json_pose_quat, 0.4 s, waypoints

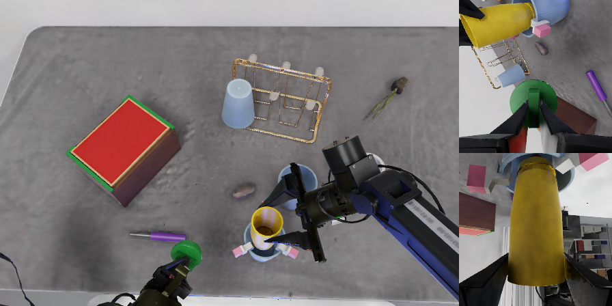R 187 -51 203, -17 83 -53, -98 -19 1, 55. L 111 92 215, 75 -31 -58, -38 51 -77, 11. Camera 1 -6 864, 44 3 -90, 2 -100 -3
{"right": {"position": [0.187, -0.051, 0.203], "rotation": [0.303, -0.672, 0.561, 0.377], "gripper": 0.055}, "left": {"position": [0.111, 0.092, 0.215], "rotation": [0.316, -0.365, 0.810, -0.334], "gripper": 0.011}}

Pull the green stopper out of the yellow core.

{"right": {"position": [0.187, -0.052, 0.183], "rotation": [0.308, -0.671, 0.561, 0.373], "gripper": 0.014}, "left": {"rotation": [0.319, -0.362, 0.810, -0.334], "gripper": 0.000}}
